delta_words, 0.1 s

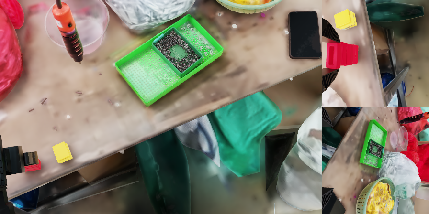R 361 752 346, -68 58 45, 57 1 82, 94. L -318 907 196, -4 97 24, -99 0 -17, 45. Camera 986, 0 94 34, 100 0 0

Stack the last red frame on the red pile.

L right 1 up 1 away 2 tipaway 0 close 6
